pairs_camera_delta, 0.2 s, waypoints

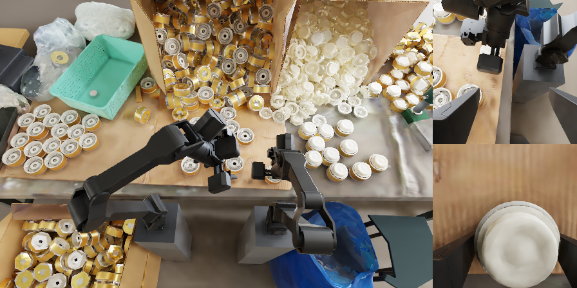R 218 120 985, -1 27 96, 100 6 -1, 71. L 46 64 753, 64 34 69, 7 87 -50, 68. Camera 940, 1 -48 -88

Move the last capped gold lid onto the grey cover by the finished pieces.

R: position x=+0 y=+0 z=+0 rotation rx=+0.0 ry=-0.1 rz=-0.3 grip=-9 | L: grip=+1
